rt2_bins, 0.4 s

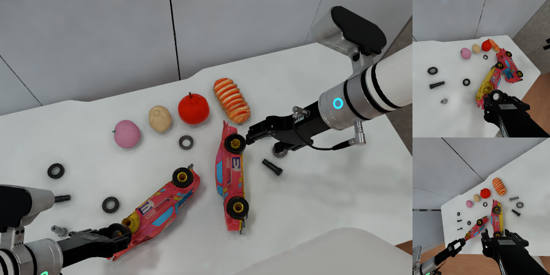R 322 -115 260, 22 44 -87, -27 -83 -49, 57. L 264 181 156, 24 -47 -85, -48 -82 32, 47. Camera 122 48 748, 43 -12 -89, -28 -96 0

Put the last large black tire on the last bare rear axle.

0 128 128 128 129 128 128 16 126 136 123 141 129 126 242
